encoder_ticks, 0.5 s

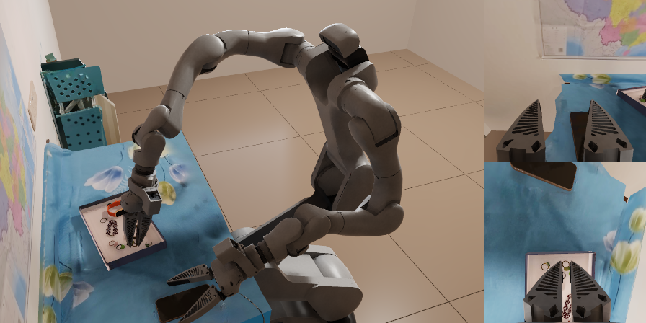R joints 33 -4 -128 -69 51 -32 38, 492 33 49, 27 12 -96, 93 23 29, 19. L joints 91 5 -17 -136 -7 48 -12, 423 336 96, 93 0 -38, 0 -100 0, 119. Base. Camera 525 1131 1060, -27 -78 -56, -95 33 0
2425,2003,594,1262,2632,1684,2480,19,3086,2107,1852,505,1968,2592,1913,119,0,0,2048

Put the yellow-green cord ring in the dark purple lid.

2389,2021,587,1320,2617,1709,2491,16,3086,2107,1852,505,1968,2592,1913,119,0,0,2048
